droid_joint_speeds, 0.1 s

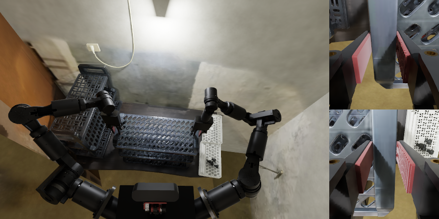R joints -11 41 56 -110 99 120 90, 355 -248 435, 5 0 -100, -9 -100 0, 28. L joints -70 38 54 -113 -139 73 -55, 368 273 423, -8 0 -100, -9 -100 0, 28. Camera -93 -11 1461, 52 -2 -85, 0 -100 3

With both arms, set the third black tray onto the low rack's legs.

[0.00, 0.00, -0.01, -0.02, 0.01, -0.01, 0.02, 1.00, 0.13, -0.06, -0.16, 0.00, 0.09, 0.03, -0.08, 0.72]
